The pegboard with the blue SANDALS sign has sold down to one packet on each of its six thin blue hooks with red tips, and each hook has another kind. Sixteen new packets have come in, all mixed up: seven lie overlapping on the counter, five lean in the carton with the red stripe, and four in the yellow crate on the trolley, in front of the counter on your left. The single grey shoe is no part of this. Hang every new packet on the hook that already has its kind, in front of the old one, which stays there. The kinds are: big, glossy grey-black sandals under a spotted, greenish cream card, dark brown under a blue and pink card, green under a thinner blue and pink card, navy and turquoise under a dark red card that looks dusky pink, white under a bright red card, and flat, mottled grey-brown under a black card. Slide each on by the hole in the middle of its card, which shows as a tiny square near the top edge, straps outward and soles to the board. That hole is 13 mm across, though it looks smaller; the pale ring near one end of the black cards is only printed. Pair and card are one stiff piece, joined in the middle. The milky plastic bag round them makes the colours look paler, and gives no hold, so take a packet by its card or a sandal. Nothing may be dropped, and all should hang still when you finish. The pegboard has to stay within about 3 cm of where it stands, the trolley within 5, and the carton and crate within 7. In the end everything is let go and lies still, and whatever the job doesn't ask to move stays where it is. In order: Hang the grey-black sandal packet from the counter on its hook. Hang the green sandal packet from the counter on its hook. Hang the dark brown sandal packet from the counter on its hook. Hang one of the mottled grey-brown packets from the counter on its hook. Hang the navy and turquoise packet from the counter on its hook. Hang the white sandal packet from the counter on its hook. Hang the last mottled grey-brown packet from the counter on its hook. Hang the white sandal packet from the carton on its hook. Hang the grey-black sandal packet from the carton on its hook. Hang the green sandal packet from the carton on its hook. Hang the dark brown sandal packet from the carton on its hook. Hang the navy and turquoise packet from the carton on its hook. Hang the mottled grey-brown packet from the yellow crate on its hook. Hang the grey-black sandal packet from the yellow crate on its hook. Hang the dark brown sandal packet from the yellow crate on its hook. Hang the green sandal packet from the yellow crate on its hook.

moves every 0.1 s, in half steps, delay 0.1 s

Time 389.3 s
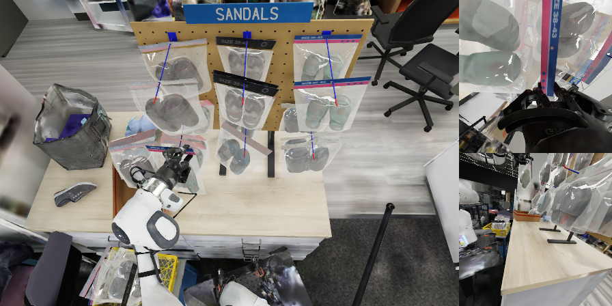C561 R454701367540527587477411539035e460738208

R601530495
R603534496496496501490
R603536496494494502490
R615532495494494502490
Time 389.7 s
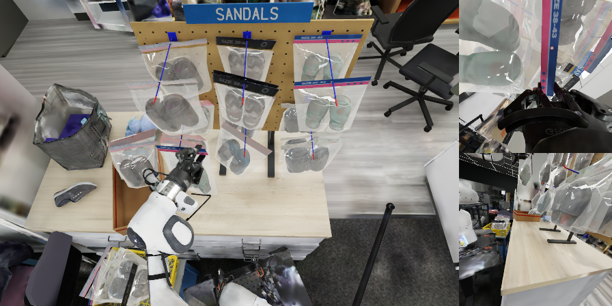C561 R467696364539524589476410535035e464738204

R598540500494494502490
R597542502494492502490
R597544504495492504490
R607542503495492504490
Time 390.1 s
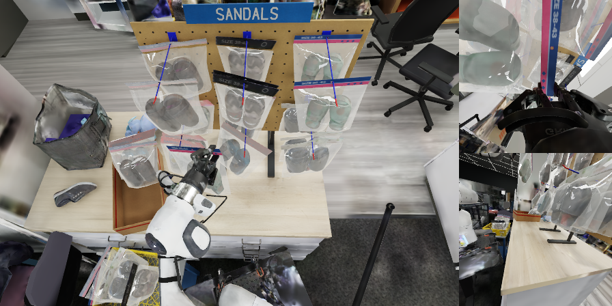C561 R478693361538523590476409533035e468738201

R590546508493492504490
R591548510493490504490
R591548512493490504490
R602548513493488506490
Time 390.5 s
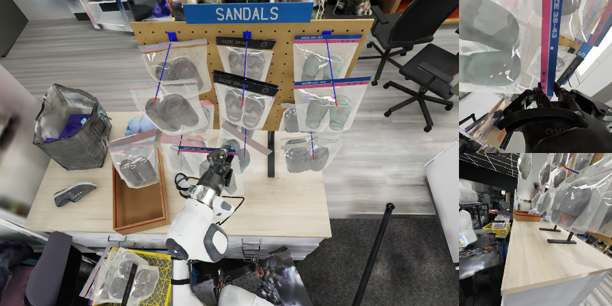C561 R490690359535521591476408531035e472737199

R582554517492488507490
R584554521492488507490
R581556526492486509490e556480500
R592552527492484509490
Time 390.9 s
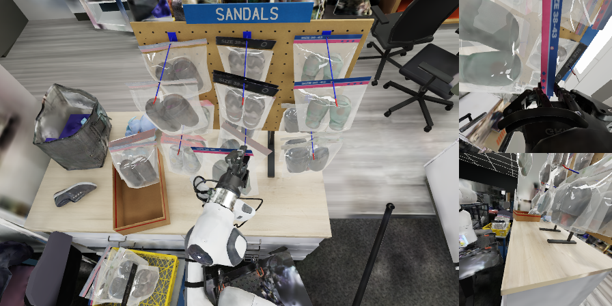C561 R503687356533520592477407528035e478737197

R572556533492486509490
R573556534492484509490
R574556538493484511490
R584554537493482511490
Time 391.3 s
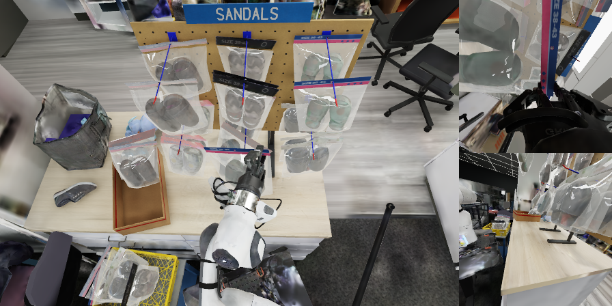C561 R516684355529519594478406526035e485735196

R566558539493484511490
R565556541493484511490
R566552545493484511490
R575546547493484511490
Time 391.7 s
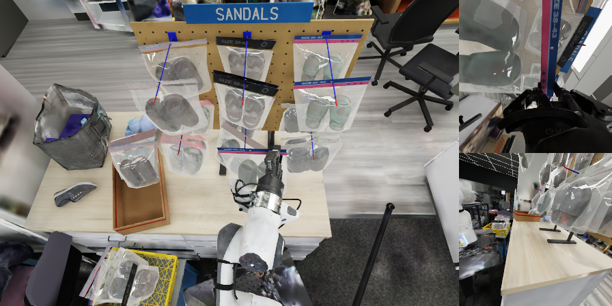C561 R528683354526518595480405524035e492734196

R558546547493486511490
R559544551493486511490
R560542553495484510490
R570540554495484510490
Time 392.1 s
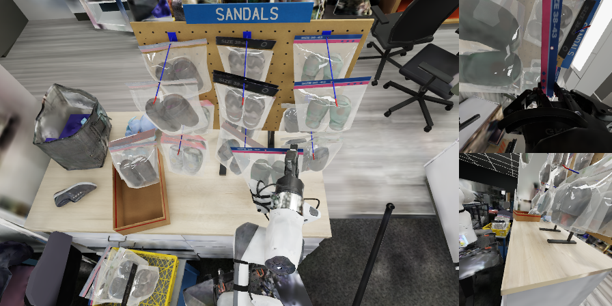C561 R540682353522518596482404522035e500733196

R554542555494486508490
R555542559494486508490
R556540561495486510490
R566536560495486510490
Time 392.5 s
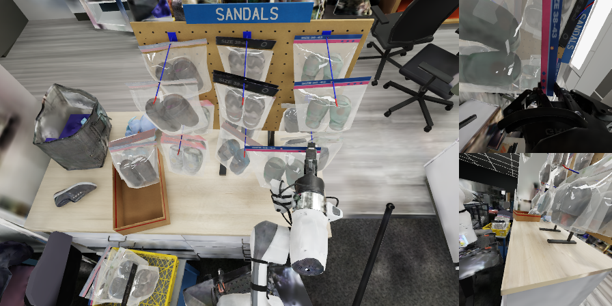C561 R552680353519516597485403519035e508732198

R549540560492486509490
R549540560492486509490
R550540562492486509490
R559536564493486511490
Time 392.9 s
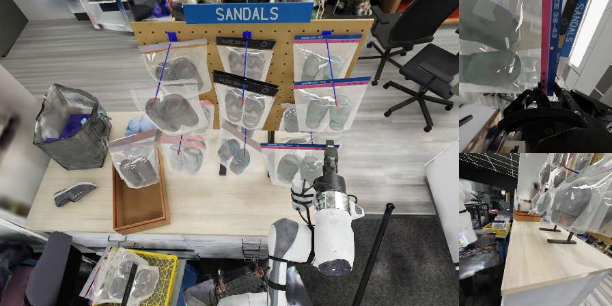C561 R564677353517514598488402516035e515732200

R542540563490486509490
R542538565490486509490
R545536568492486507490
R554532567492486509490
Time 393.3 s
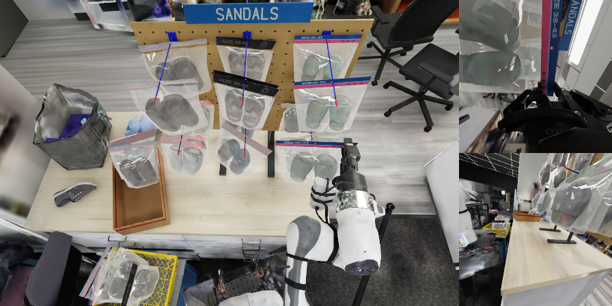C561 R576675353514513598492401514035e522731203

R535536569492486507490e538482556
R526530572491486505490e532480559
R516526575491488505490
R513524578491490505490
